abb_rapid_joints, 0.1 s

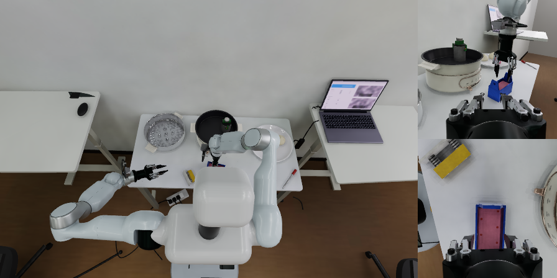R joints 45 88 -120 83 95 -36 -19, 470 -54 90, -1 -3 -100, 98 -21 0, 56. L joints 31 -8 43 -90 -68 -28 48, 399 255 201, 38 -88 -30, -90 -42 9, 29. Camera -128 10 1465, 50 -1 -86, 0 -100 1
T_ROB_R: MoveAbsJ [45.3,87.7,-119.5,82.7,95.2,-36.0,-18.8], vmax, fine, tool0;
T_ROB_R: g_MoveTo 56.2;
T_ROB_L: MoveAbsJ [30.8,-7.9,42.5,-90.4,-67.8,-27.7,47.7], vmax, fine, tool0;
T_ROB_L: g_MoveTo 28.8;

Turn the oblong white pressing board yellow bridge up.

T_ROB_R: MoveAbsJ [50.4,88.2,-119.0,87.1,89.6,-33.3,-21.3], vmax, fine, tool0;
T_ROB_R: g_MoveTo 24.4;
T_ROB_L: g_MoveTo 29.6;
